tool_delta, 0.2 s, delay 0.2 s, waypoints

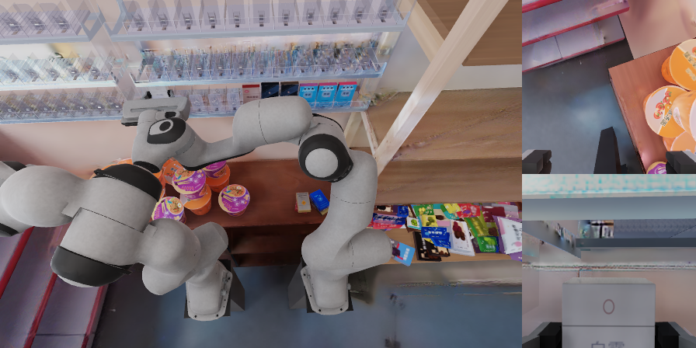R -341 574 656, -7 -2 100, 100 -1 7, 56. L -704 759 335, 0 100 0, 31 0 95, 78. Camera 1104, -2 85 52, 100 2 0

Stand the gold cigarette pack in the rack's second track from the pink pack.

R500499490500500500509 L500499500500500500500
